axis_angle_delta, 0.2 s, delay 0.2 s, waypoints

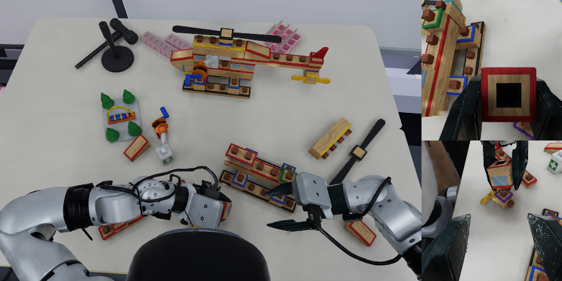R 172 -116 160, -6 86 -50, 100 1 -9, 52. L 180 -30 113, -3 -78 -63, -90 29 -32, 31. Camera 63 -5 700, 42 1 -91, 1 -100 0

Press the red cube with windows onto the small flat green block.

right position: 2.2 3.5 1.4; rotation: 0.76 0.65 -0.02 22.0
left position: 1.7 1.3 5.1; rotation: -0.82 -0.48 -0.30 20.6; gripper: 0.0
